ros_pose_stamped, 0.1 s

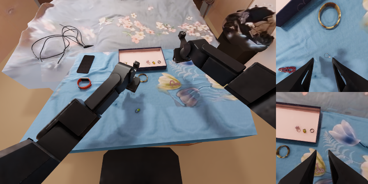R 703 -189 108, 52 12 -85, 23 -97 0, 32. L 547 69 47, 19 -8 -98, -43 -90 -2, 52. Base. Camera 217 26 550, 51 0 -86, 1 -100 0
right_pose: {position: {x: 0.7034, y: -0.1887, z: 0.1077}, orientation: {x: -0.954, y: -0.113, z: -0.275, w: 0.031}}
right_gripper: {position: 0.0322}
left_pose: {position: {x: 0.5467, y: 0.0690, z: 0.0467}, orientation: {x: 0.969, y: -0.222, z: 0.103, w: 0.016}}
left_gripper: {position: 0.0517}
base: {forward: 0.0000, left: 0.0000, turn_left: 0.000}

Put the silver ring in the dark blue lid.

right_pose: {position: {x: 0.7033, y: -0.1885, z: 0.1076}, orientation: {x: -0.954, y: -0.114, z: -0.274, w: 0.032}}
right_gripper: {position: 0.0327}
left_pose: {position: {x: 0.5309, y: 0.0543, z: 0.0363}, orientation: {x: 0.972, y: -0.219, z: 0.085, w: 0.027}}
left_gripper: {position: 0.0527}
base: {forward: 0.0000, left: 0.0000, turn_left: 0.001}
